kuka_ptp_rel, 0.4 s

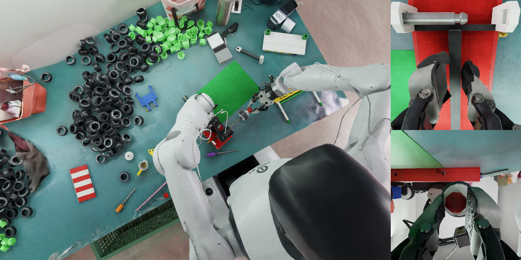R joints -3 -37 -45 -83 119 31 32, 304 -173 62, -12 77 -63, -99 -16 0, 23. L joints -9 -97 60 -67 80 -32 37, 310 31 51, -39 -10 -92, -24 97 0, 13. Camera 296 130 1265, 4 -2 -100, -48 -88 0

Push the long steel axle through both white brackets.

R: PTP_REL {A1 -0.39, A2 -0.17, A3 0.18, A4 -0.42, A5 0.38, A6 -0.51, A7 -0.30}
R: GRIP(0.0)
L: PTP_REL {A1 -0.01, A2 0.00, A3 0.03, A4 -0.02, A5 0.09, A6 -0.08, A7 0.06}
L: GRIP(0.0)
